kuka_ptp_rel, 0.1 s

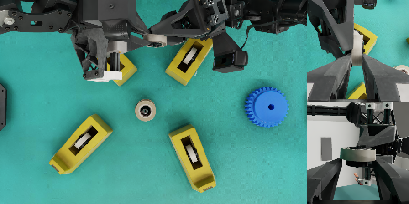R joints -35 28 25 -52 -93 -70, 129 12 232, -39 82 41, 0 -45 89, 37. L joints 21 -8 17 -23 41 32, 115 34 255, 0 -70 -72, -100 -2 2, 11. Camera -1 13 722, 2 0 -100, 1 -100 0

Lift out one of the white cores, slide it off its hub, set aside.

R: PTP_REL {A1 0.01, A2 -0.02, A3 -0.06, A4 0.01, A5 0.07, A6 0.07}
R: GRIP(36.8)
L: GRIP(0.0)
